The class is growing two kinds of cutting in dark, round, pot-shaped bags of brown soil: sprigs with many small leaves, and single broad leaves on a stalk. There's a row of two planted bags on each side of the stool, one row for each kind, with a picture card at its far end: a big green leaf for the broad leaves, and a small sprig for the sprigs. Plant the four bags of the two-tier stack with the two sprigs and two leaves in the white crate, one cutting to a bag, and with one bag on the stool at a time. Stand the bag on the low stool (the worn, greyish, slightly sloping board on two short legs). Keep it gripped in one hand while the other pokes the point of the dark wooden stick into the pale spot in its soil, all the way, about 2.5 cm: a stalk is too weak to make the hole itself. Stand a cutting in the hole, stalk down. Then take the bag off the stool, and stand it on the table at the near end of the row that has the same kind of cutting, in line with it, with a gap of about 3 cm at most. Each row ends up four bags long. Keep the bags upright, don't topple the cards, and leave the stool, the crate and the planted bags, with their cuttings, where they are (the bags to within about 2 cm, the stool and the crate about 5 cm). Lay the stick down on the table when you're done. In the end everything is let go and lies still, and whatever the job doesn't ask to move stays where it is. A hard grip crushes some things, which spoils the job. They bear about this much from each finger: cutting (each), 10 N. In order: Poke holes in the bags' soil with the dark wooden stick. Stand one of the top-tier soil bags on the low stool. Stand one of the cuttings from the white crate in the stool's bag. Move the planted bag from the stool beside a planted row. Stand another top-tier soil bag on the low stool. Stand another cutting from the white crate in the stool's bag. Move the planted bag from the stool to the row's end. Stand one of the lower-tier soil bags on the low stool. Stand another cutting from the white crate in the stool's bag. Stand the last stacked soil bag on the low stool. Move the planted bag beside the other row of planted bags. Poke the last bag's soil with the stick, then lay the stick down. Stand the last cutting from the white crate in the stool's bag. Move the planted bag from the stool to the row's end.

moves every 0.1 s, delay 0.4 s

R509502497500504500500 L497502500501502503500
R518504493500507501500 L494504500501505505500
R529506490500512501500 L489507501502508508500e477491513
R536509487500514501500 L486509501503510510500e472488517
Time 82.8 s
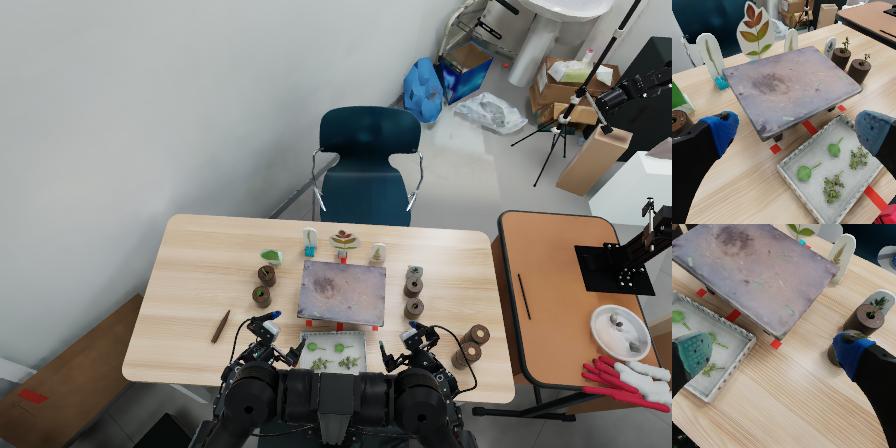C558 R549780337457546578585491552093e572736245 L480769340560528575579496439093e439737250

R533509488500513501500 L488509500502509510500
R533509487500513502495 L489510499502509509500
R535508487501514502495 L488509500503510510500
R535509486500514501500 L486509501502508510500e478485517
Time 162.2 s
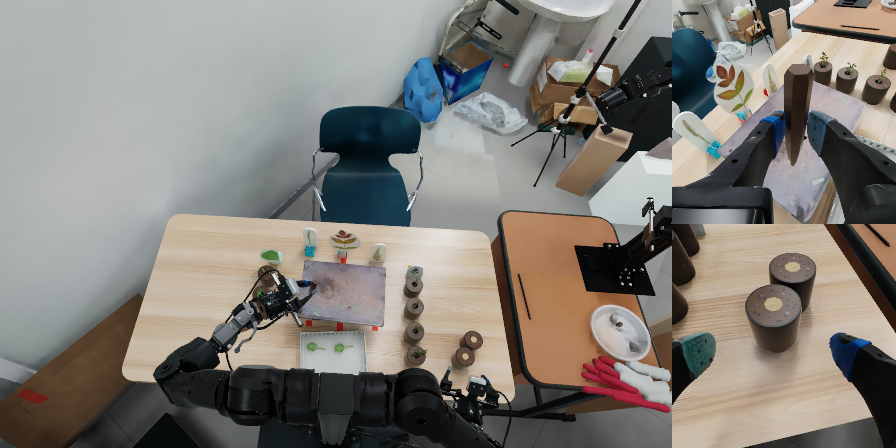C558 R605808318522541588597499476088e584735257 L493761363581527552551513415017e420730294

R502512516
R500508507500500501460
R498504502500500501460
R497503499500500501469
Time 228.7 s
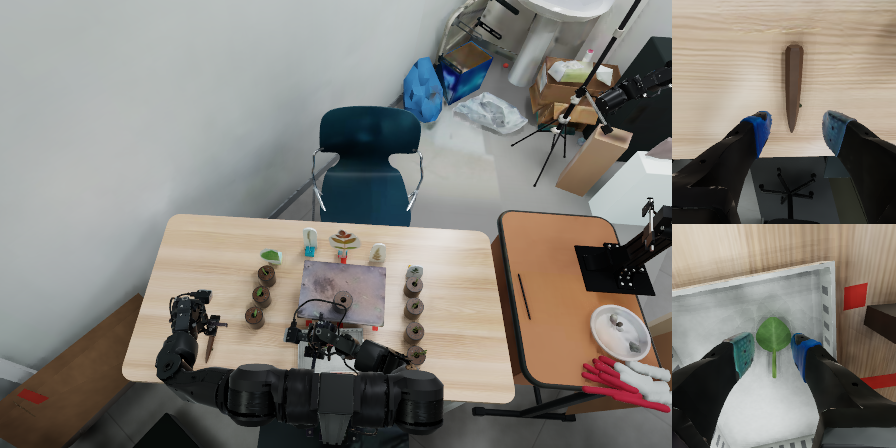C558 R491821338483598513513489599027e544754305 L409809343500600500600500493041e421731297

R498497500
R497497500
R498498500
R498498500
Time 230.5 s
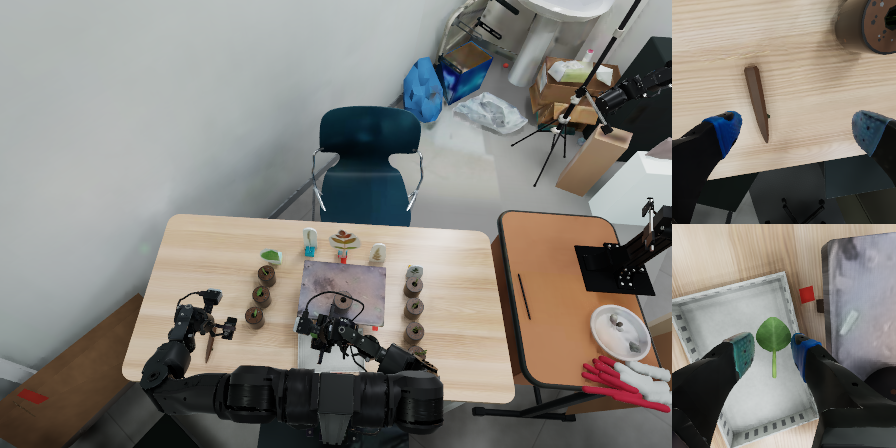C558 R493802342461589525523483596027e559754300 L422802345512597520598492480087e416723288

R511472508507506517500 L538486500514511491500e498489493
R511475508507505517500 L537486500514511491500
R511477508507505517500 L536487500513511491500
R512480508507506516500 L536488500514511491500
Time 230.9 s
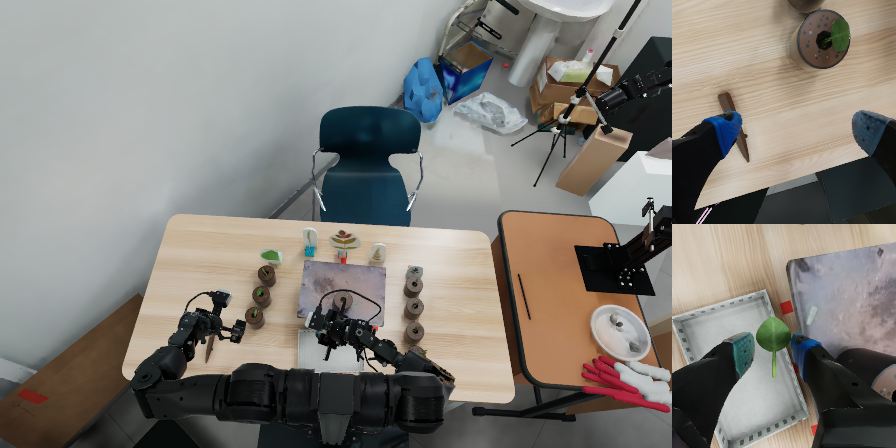C558 R496792344446577535531480593027e568752295 L432797346523592533594488468087e414717285

R511481508507506517500 L536488500514511492500
R511484508507505517500 L537489499513511492500
R512487508507506516500 L537490499514511491500
R514491509507506516500 L538492499514511490500
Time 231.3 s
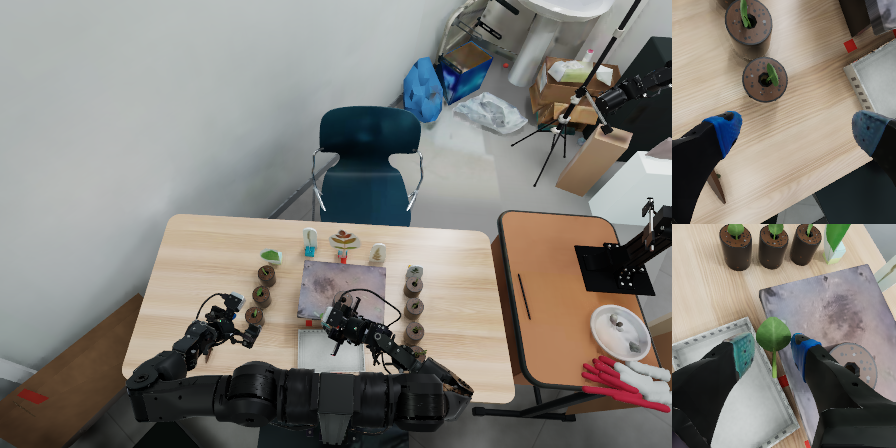C558 R500781348433557547543479588027e576749288 L446791347540579546587484453087e413714284

R513492509507506516500 L537493499513510490500
R514495510506506516500 L537493500513510490500
R513496509506506516500 L536492502514510491500
R512499509506506516500 L535493502514510491500
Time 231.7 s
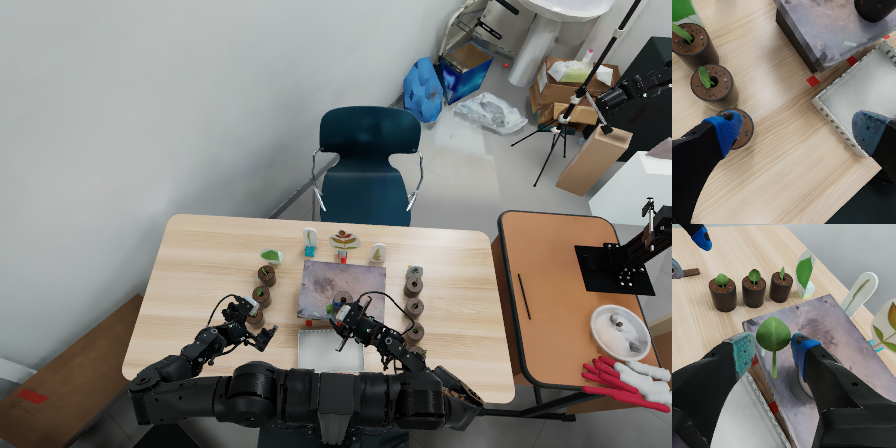C558 R503773351425532557554481582027e580747283 L459786348555564554577487437087e414717283

R510500508506505515500 L532494501513509492500
R507502505504504510500 L521497501508506494500
R506503504503503509500 L517498500506505495500
R505502504503503509500 L516498501507505496500
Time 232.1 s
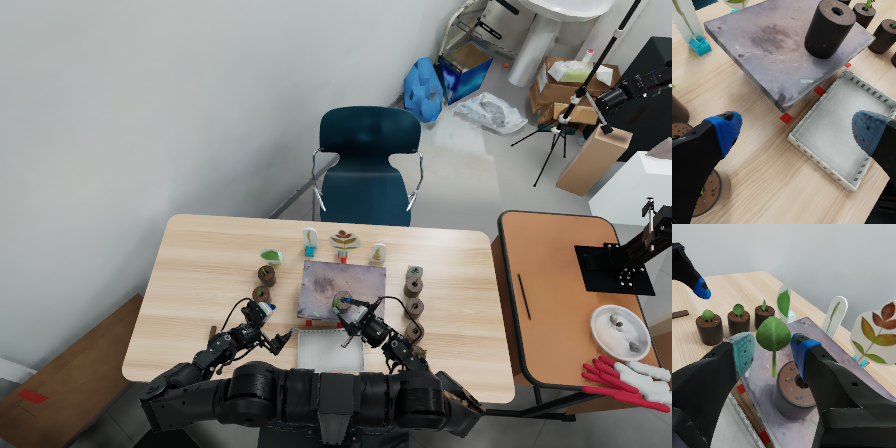C558 R508769355425508565564486576027e579747280 L474783348570545555565491424087e417726281

R505504505503503508500 L517499499506505496500
R503502504502502507500 L514499500505504497500
R501502503501501505500 L510500499503502498500
R502501503502501506500 L508500499502502498500
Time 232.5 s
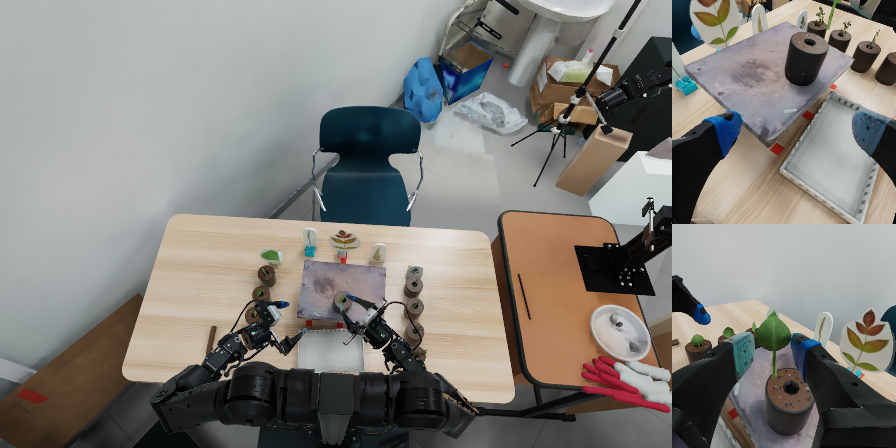C558 R512769357428491569570491571027e576750279 L482781348578532554557496418087e420733281

R504501504504502508500 L508500499503503498500
R505503505504503509500 L509499499503503497500
R503503504502502507500 L508500499502502498500
R502503503502501506500 L505501498
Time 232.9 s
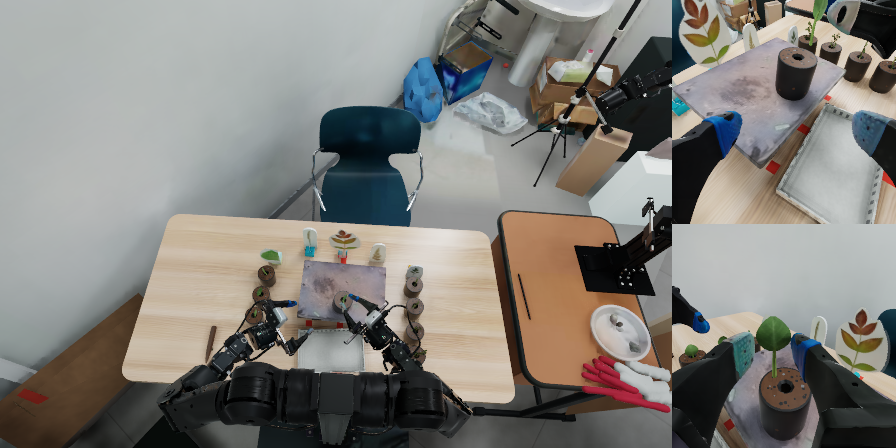C558 R513769358431483571572495569027e573752280 L487780348581525552554499416087e423737281

R502502503503501506500 L503501499
R500502503501501504500 L503501499
R499502501 L503500498
R498500500 L502501498
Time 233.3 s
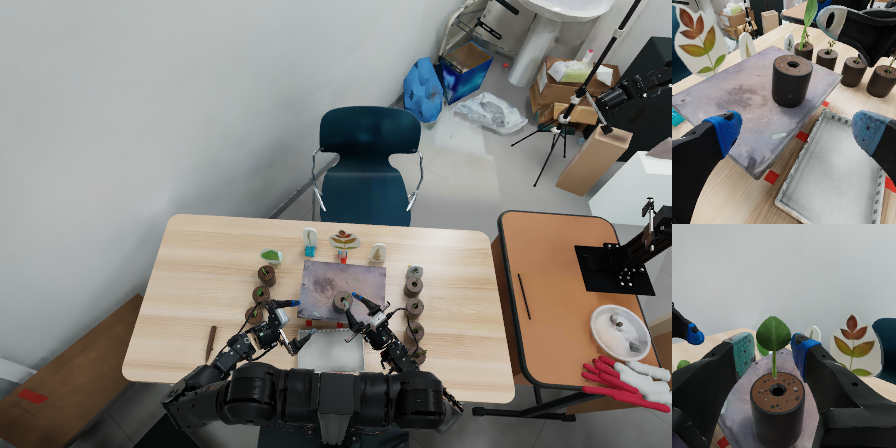C558 R516770359436472572575499566027e569754282 L489780348583522551552501415087e424738282

R498500499 L502501498
R497500499 L501501499
R498501499
hold
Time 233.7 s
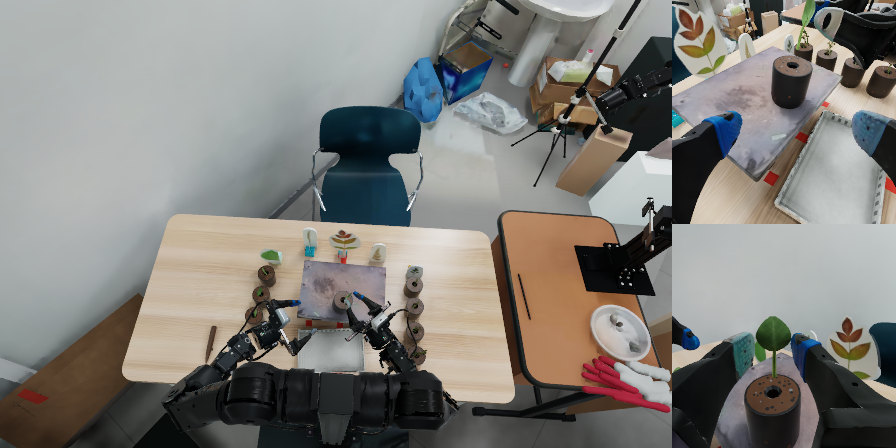C558 R517770360439468572576501565027e567755283 L489780348583521551552501415087e424738282

hold
hold
hold
R497507502
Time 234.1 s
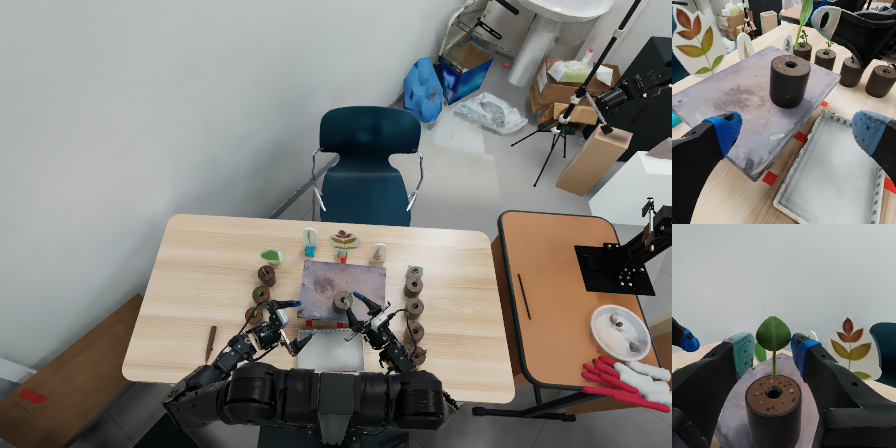C558 R516770360439468572576501565027e567755283 L489780348583522551552501414087e424739282

R495515504
R494520504
R497519503
R499518502
R499517502
R499511501500500499514 L505501502500499502500
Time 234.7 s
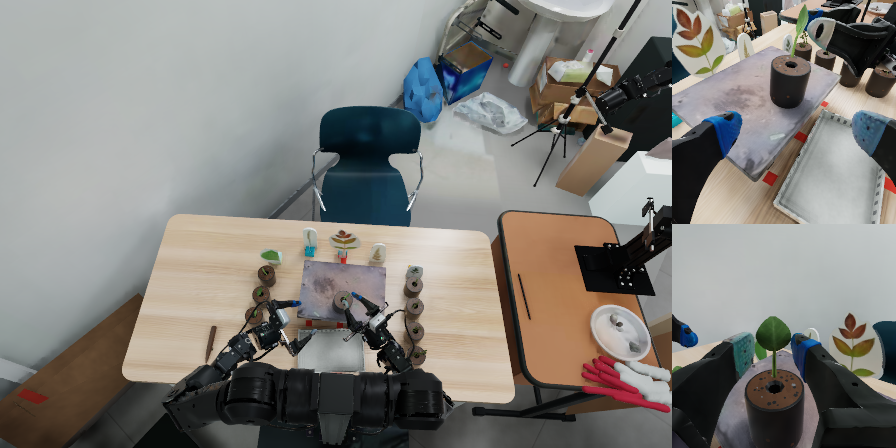C558 R515774361439467572576502565027e564756286 L489780348583522551552501414087e424739282

R499504501500500499514 L510502505499497504500
R500500500500500499509 L519501509499494507500
L524500512499492509500
R505497496498501497500 L527499512499491510500
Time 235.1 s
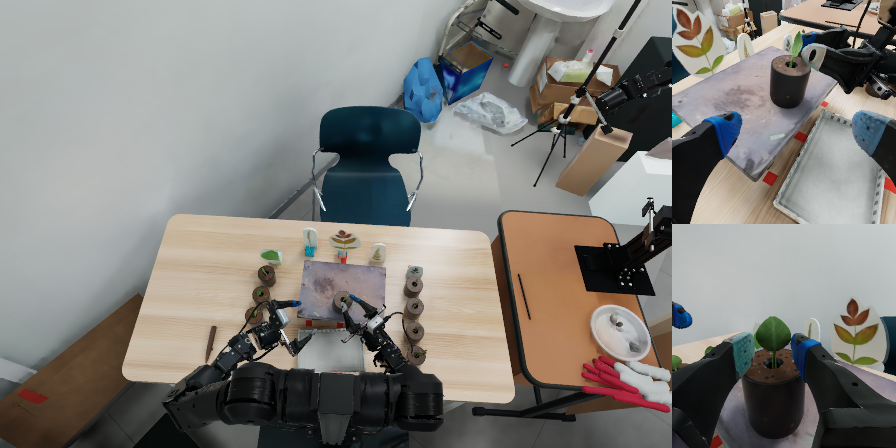C558 R515780362439467572576502565029e560757290 L489780348583522551552501415087e425739282

R510495491495503495500 L526500513499491510500
R521489485491506493500 L521499509500494507500
R526484482489506492500 L514498506500496504500
R521485486493504494500 L506499504500498502500
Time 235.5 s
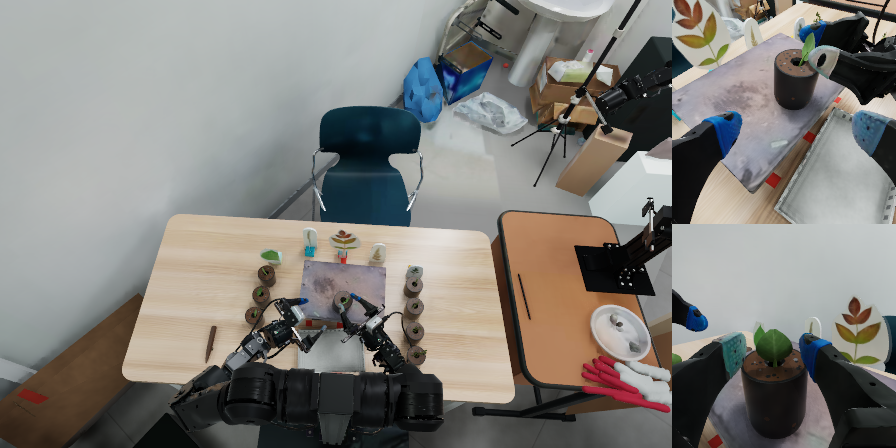C558 R514780362438468572576501565040e560756289 L496783352574533558559507420087e428743282

R521484490494504495500 L504498502
R527484492492505494500
R534480491493505493500
R521485493495503495500
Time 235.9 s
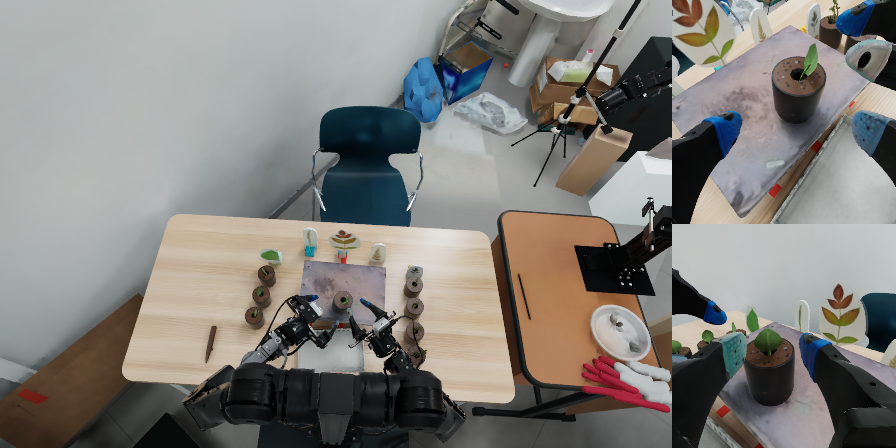C558 R521777356441484579580502560040e572752277 L503783355566540563565512425087e433747283

R519487494495502495500
R520488494494503495500
R522488495495503495500e515477489
R515490495496502496500e510481491
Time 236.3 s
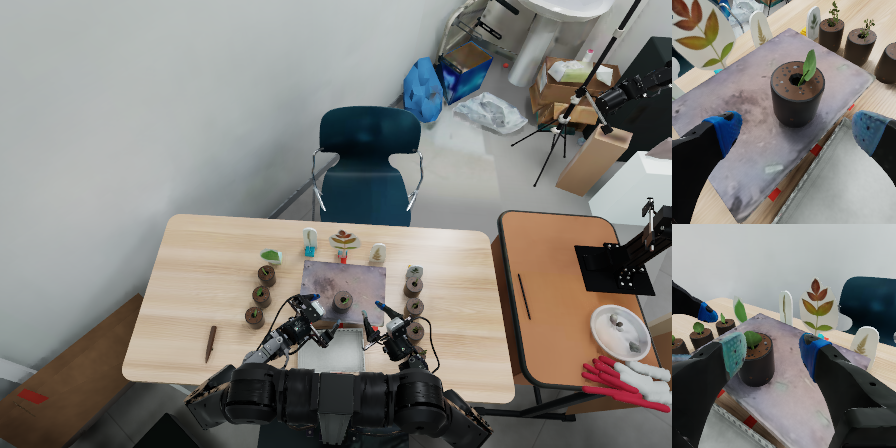C558 R532771353445496584584502555040e582744269 L504783355566540564565512425087e433748283

R513492496496502497500
R508495497498501498500
R507496497498501498500
R507496497498501498500
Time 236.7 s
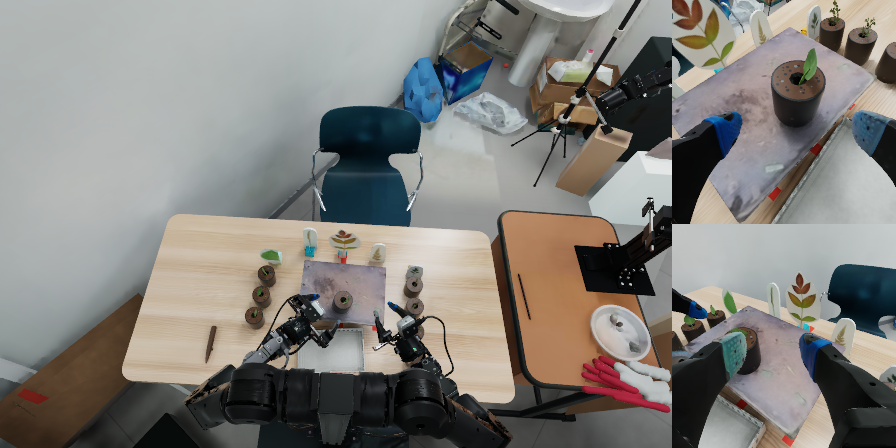C558 R539767351449505586586501551040e587735266 L504783355566540564565512425087e433748283

R507495498498501497500
R506496498498501498500
R506496498498501498500
R507497498
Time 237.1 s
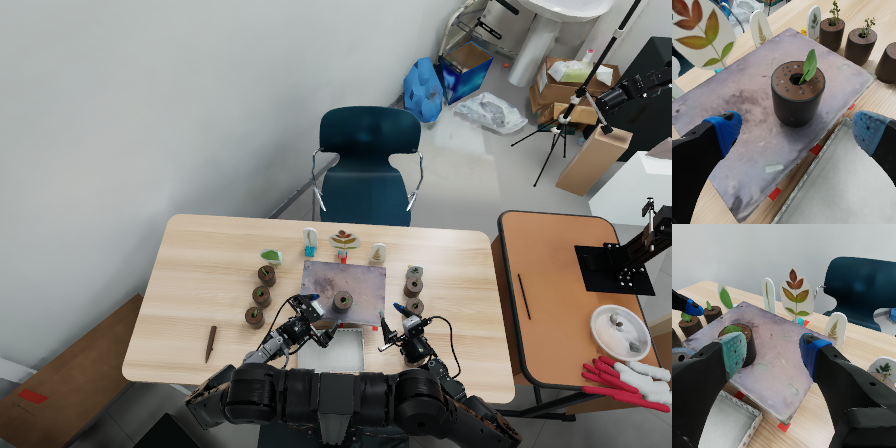C558 R543765350451510586587501550040e590731264 L504783355566540564565512425087e433748283

R504498499
hold
hold
hold
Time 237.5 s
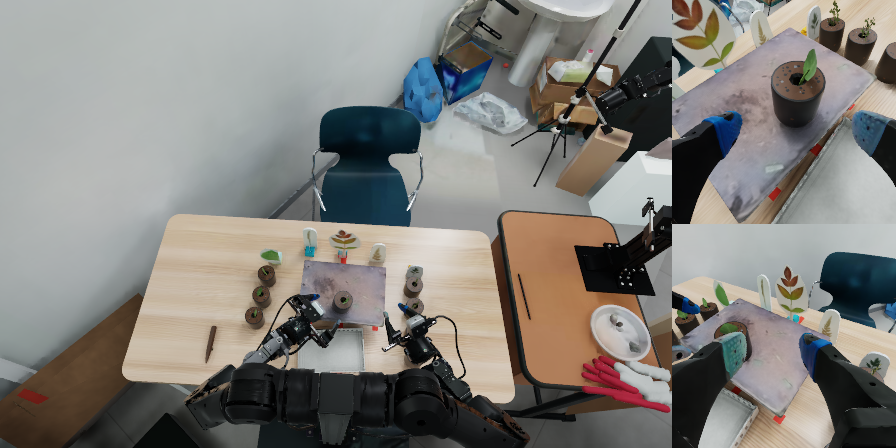C558 R545763349452513587588501548040e592727264 L504783355566540564565512425087e433748283

L504505504
L508509508
L513515513499500501500
L515518515
L517518516
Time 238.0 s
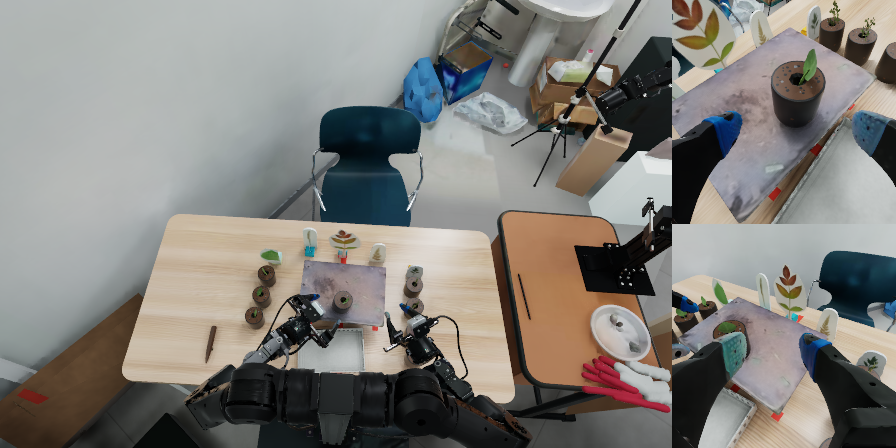C558 R546763349452513587588500548040e593725264 L504783355566540564565513425087e434748284

L516520516
L514516514
L510513511
L504508505499500500460
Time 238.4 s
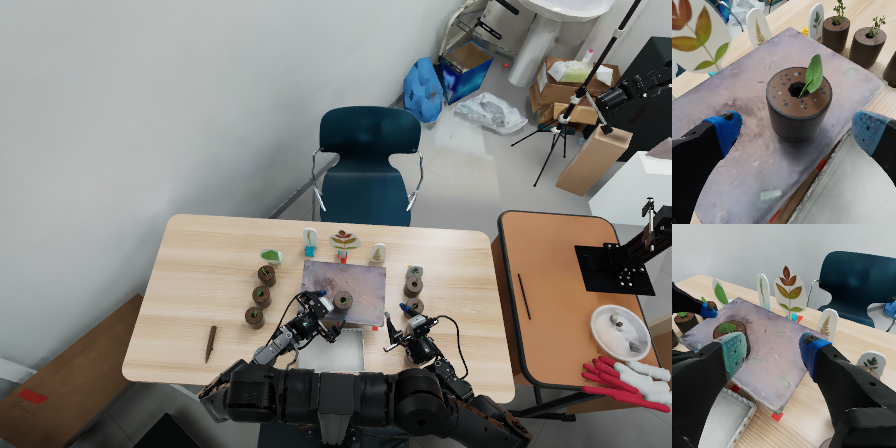C558 R546763349452513587588500548040e593725264 L510788360565540564565513425087e440752288

L501504501499500500460
L500502499499500500469
L500501500500500500487
L500501500500500500487
